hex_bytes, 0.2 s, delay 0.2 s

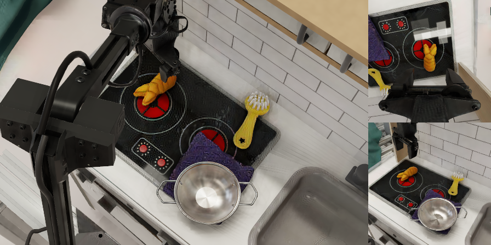R -42 780 409, 1 100 1, -65 0 76, 56. Camera 878, 0 93 37, 100 0 0

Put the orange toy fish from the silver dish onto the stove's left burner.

done
